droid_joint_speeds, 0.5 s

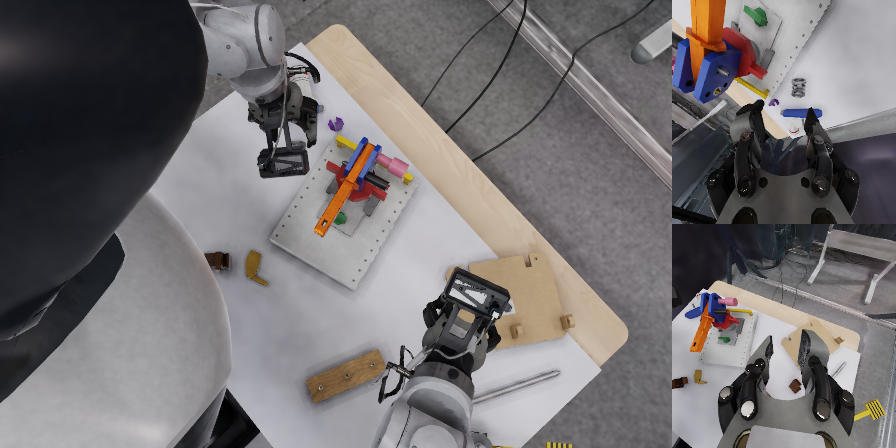R joints -106 -31 71 -125 -47 16 11, 374 -200 248, 80 38 -46, 41 -91 -2, 35. L joints 35 -42 -11 -101 96 -57 -21, 357 165 155, 11 -21 -97, -76 61 -22, 51. Camera 142 -192 1115, 17 20 -96, 76 -65 0

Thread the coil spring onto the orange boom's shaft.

[-0.02, 0.01, 0.01, 0.00, 0.01, -0.01, -0.02, 0.70, -0.14, -0.51, 0.52, 0.79, -0.08, 0.16, 0.15, 0.57]
